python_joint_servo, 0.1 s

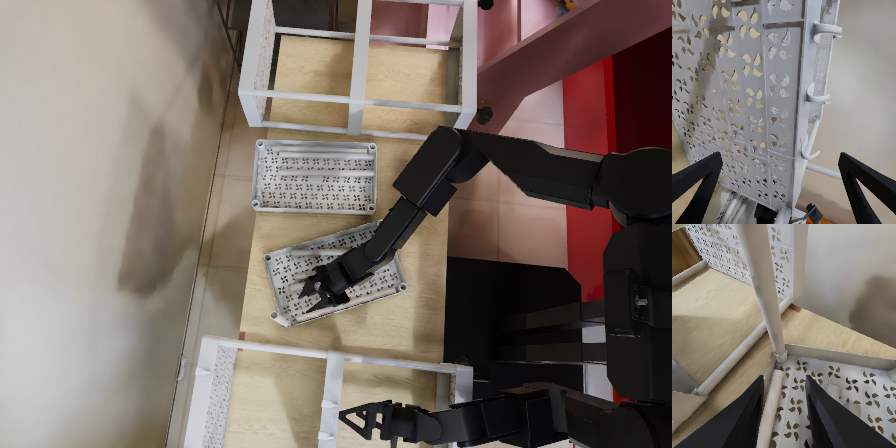R joints -57 19 93 -70 -76 -19 9, 574 7 102, 66 51 -55, 58 -81 -6, 36. L joints 3 5 8 120 78 53 -16, 441 232 191, 92 0 -38, 38 1 92, 99. Camera 494 122 1285, 3 -26 -97, -99 -11 0
right.servo_j([-1.003, 0.329, 1.622, -1.220, -1.327, -0.324, 0.156])
right.gripper.move(0.036)
left.servo_j([0.046, 0.081, 0.144, 2.086, 1.357, 0.926, -0.273])
left.gripper.move(0.099)

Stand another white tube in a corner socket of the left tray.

right.servo_j([-1.052, 0.404, 1.617, -1.380, -1.390, -0.408, 0.309])
right.gripper.move(0.025)
left.gripper.move(0.100)
